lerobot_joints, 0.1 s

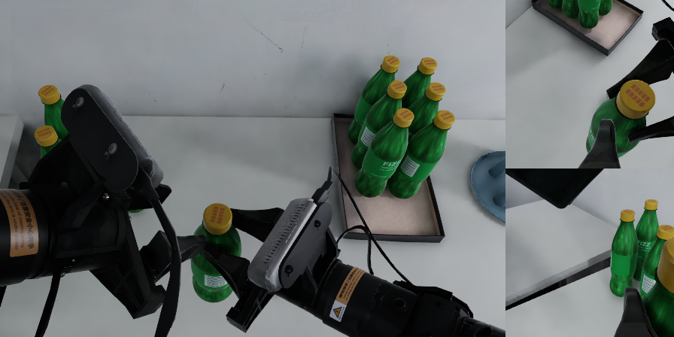R joints 58 60 -37 8 -7 -8, 199 0 308, 55 81 -22, 83 -56 0, 38. L joints -56 66 -84 1 65 -1, 173 38 387, 41 -61 -68, -83 -56 0, 54. Camera 2 -8 721, 56 -6 -83, -4 -100 5
{"right_j1.pos": 57.6, "right_j2.pos": 60.3, "right_j3.pos": -36.6, "right_j4.pos": 7.9, "right_j5.pos": -7.1, "right_j6.pos": -7.9, "right_grip.pos": 37, "left_j1.pos": -56.0, "left_j2.pos": 66.3, "left_j3.pos": -84.4, "left_j4.pos": 1.2, "left_j5.pos": 65.1, "left_j6.pos": -1.2, "left_grip.pos": 52}

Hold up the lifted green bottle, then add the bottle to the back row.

{"right_j1.pos": 57.6, "right_j2.pos": 60.3, "right_j3.pos": -36.6, "right_j4.pos": 7.6, "right_j5.pos": -7.1, "right_j6.pos": -7.6, "right_grip.pos": 0, "left_j1.pos": -55.8, "left_j2.pos": 66.5, "left_j3.pos": -84.2, "left_j4.pos": 0.9, "left_j5.pos": 64.8, "left_j6.pos": -1.1, "left_grip.pos": 51}
